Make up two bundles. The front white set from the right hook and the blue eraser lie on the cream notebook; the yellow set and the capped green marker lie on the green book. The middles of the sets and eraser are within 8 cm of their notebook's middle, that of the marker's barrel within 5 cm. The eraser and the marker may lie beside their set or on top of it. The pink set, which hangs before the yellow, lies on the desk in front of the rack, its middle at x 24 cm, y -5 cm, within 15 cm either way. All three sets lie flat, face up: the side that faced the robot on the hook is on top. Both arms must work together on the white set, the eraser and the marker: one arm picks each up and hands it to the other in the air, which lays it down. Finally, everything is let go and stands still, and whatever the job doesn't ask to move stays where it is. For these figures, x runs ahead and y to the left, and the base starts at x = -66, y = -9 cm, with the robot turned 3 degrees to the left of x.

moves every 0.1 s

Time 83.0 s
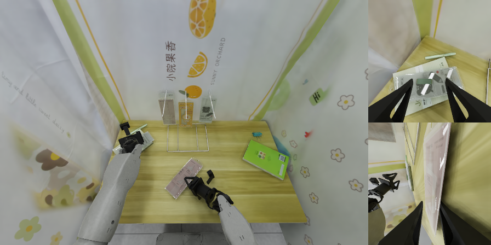C552 R503701311434550557538587468033e568646179 L424682364466567566589500546069e430646220 E500553

R510499490485500483500
R515497484488500487500
R519495480494500494500
R521489483501499498500e521492483
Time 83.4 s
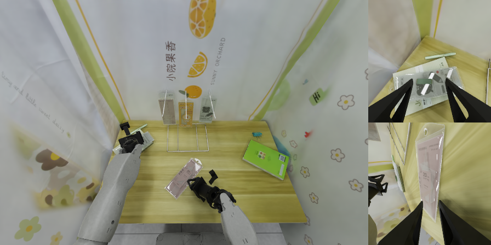C552 R508699306443565550550576458033e567644176 L424682364466567566589500546069e430646220 E500553

R524482490507498499500e529493485
R519478512519496500500
R514477530528495501500
R514480538530494500500
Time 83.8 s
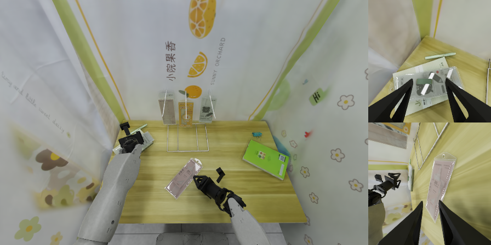C552 R514689312439546564549586485033e579644175 L424682364466567566589500546069e430646220 E500553

R515482538530494499500
R515482538530494499500
R513482537529494499500
R512484538527495498500e512505536
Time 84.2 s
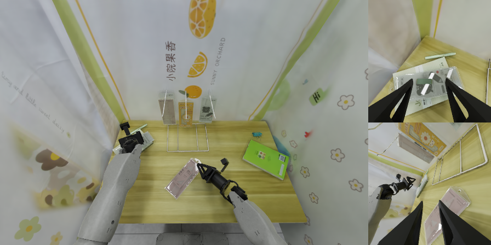C552 R518682325433519572548585522033e590645186 L424682364466567566589500546069e430646220 E500553

R511484538526495498500e506505539
R509484542526494497500
R507489531516497497500
R506487533517496496500
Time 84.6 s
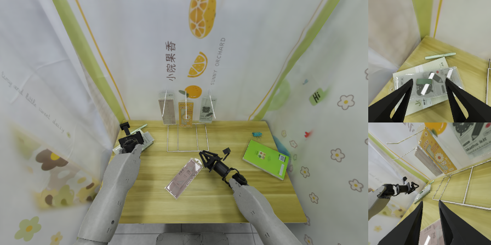C552 R522675340428495569548569555033e592648203 L424682364466567566589500546069e430646220 E500553

R504490522514497498500
R505498530513496494500
R504492533513496493500
R505489541516495491500
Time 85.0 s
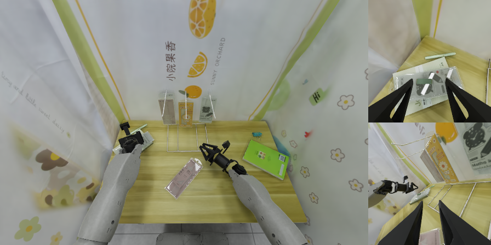C552 R522675348424488564548556568033e593648214 L424682364466567566589500546069e430646220 E500553

R506487539516496492500
R505488542514495491500
R503492535511496491500
R503493536511495490500
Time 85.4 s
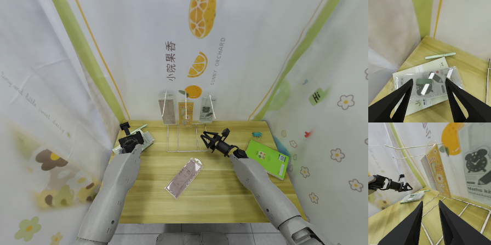C552 R524670365418485555548532581033e593645234 L424682364466567566589500546069e430646220 E500553

R504492533510495492500
R504494536509495490500
R504491538509494488500
R503490540509493488500
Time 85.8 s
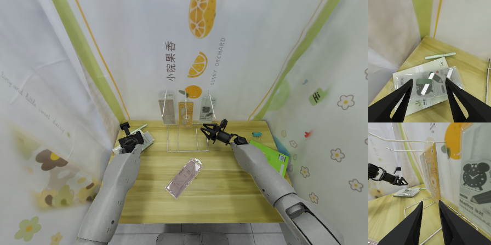C552 R525669377411492545544514589033e592640251 L424682364466567566589500546069e430646220 E500553

R505488542509493488500e492477550
R495489537507494490500
R483490529505496493500
R475492514503497497500
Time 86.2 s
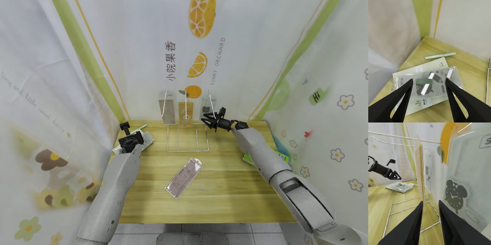C552 R524665391408500539539500592033e589633266 L424682364466567566589500546069e430646220 E500553

R477497502
R490503498
R498505498
R502504500
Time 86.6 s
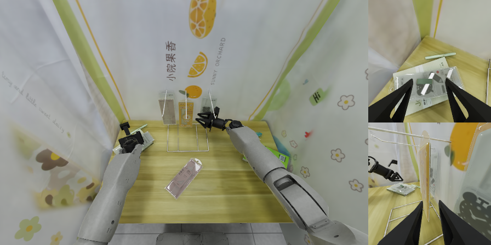C552 R518665390407499537537500593033e586633268 L424682364466567566589500546069e430646220 E500553

R502501501
R502500500
hold
hold
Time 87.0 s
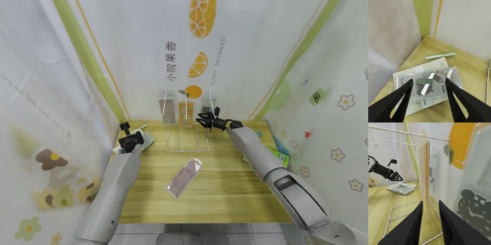C552 R518666390407500537537500593033e586633268 L424682364466567566589500546069e430646220 E500553

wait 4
R496499501
R493499502
R483498502
R475498502
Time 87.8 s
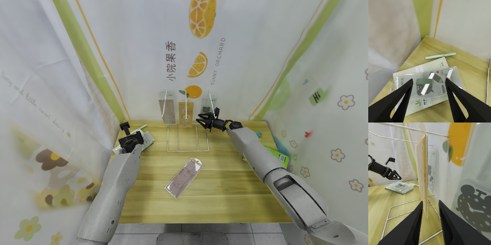C552 R518668391408501539539500592033e585633268 L424682364466567566589500546069e430646220 E500553

R467495502
R465495501
R475495501
R485497501
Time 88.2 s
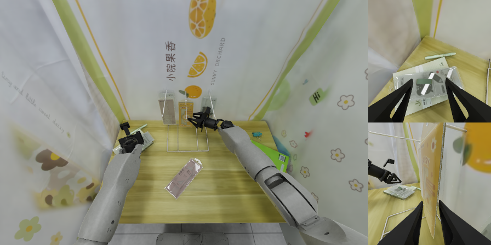C552 R505666391407500538538500593033e579632270 L424682364466567566589500546069e430646220 E500553

R492498501
R499499501
hold
R500498500
R499498500
R500498501
R500498500
R499498500
R499498500
hold
R499498500
R500498500
R500498500
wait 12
R500499500499500500495
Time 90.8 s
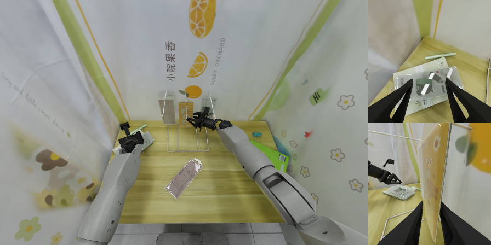C552 R504666391407500537537500593033e578632270 L424682364466567566589500546069e430646220 E500553

R500498500500500500495
R500498500500500500495
R500499500500500500495
R500499500499500500495
